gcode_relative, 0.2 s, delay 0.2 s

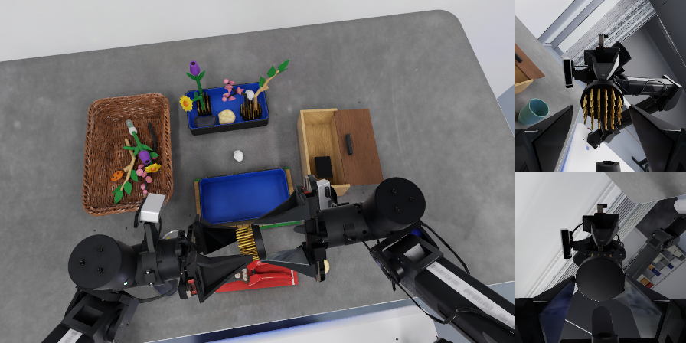R 235 -22 265, -5 100 -1, -77 -5 -64, 56. L 233 10 261, 6 -100 0, -64 -4 77, 69. Camera 161 0 743, 36 -5 -93, -13 -99 0

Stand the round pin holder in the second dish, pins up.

T1 G91 G1 X0.0 Y0.0 Z0.0 A0.0 B0.0 C0.0 S16.0
T2 G91 G1 X-0.5 Y-4.1 Z0.1 A0.0 B0.0 C0.0 S70.0
